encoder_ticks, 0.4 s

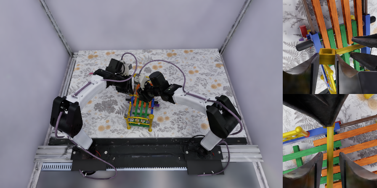R joints 42 95 63 -8 -21 -13, 288 31 129, 29 75 -59, 92 -39 -4, 25. L joints -26 93 74 -40 20 -16, 312 89 140, 29 -51 -81, -33 -85 42, 23. Camera -180 10 949, 51 2 -86, 0 -100 -2
2527,3124,2760,1960,1812,1895,25,1756,3111,2889,1590,2274,1867,23

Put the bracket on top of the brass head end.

2527,3124,2760,1962,1812,1895,26,1756,3108,2884,1600,2281,1866,0
